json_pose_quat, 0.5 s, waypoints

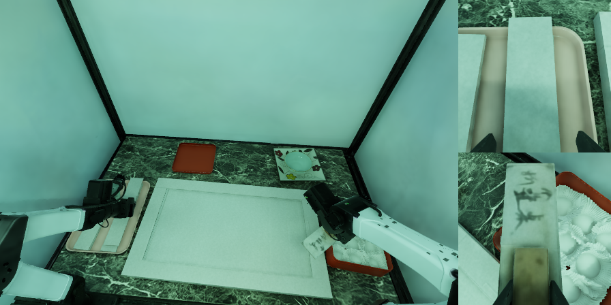R 270 -367 133, 43 -48 -77, -79 -61 -5, 29. L 330 393 40, 64 2 -77, 3 -100 1, 72. Camera -111 -31 817, 69 5 -72, 8 -100 1
{"right": {"position": [0.270, -0.367, 0.133], "rotation": [0.128, 0.841, -0.420, 0.317], "gripper": 0.029}, "left": {"position": [0.330, 0.393, 0.040], "rotation": [0.003, -0.941, -0.016, -0.339], "gripper": 0.072}}

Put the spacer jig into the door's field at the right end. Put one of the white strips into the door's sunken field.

{"right": {"position": [0.271, -0.367, 0.133], "gripper": 0.017}, "left": {"position": [0.333, 0.396, 0.023], "rotation": [0.004, -0.940, -0.010, -0.341]}}
